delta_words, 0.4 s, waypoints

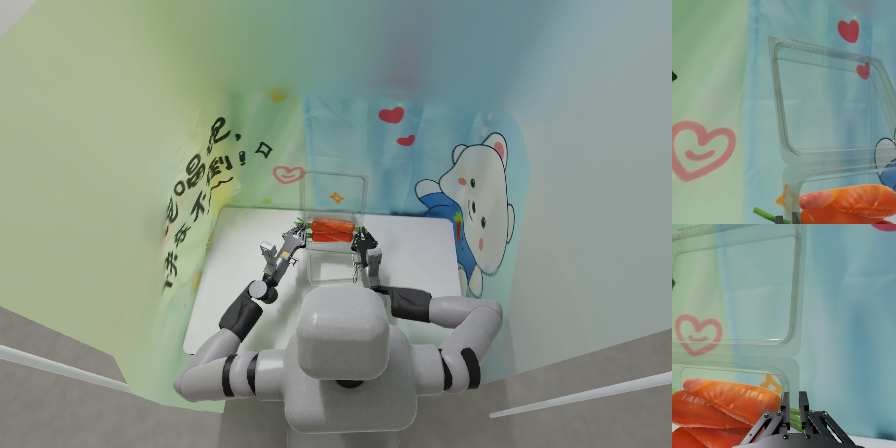R 86 1057 591, -15 -10 98, 98 8 16, 8. L -119 1069 611, 46 -9 89, 88 -9 -46, 8. Camera 1259, 0 86 50, 100 0 0

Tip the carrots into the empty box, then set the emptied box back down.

R left 4 down 5 near 13 tipaway 9 tipright 1 close 8 L left 1 down 6 near 9 tipaway 9 tipright 1 close 8
